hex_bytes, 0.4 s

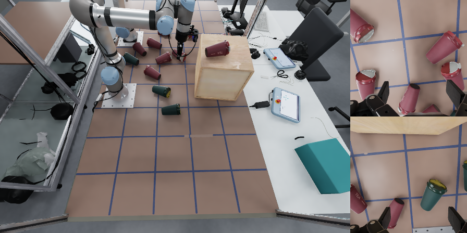R 29 673 847, -13 99 -3, -4 -4 -100, 89. L 64 682 1335, -7 100 0, -8 0 -100, 88. Camera 993, 1 87 48, 100 -1 0

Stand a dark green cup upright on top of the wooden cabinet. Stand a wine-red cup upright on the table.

6BDA83CBE8B36F2A27000943BACBE78B8674CA3011
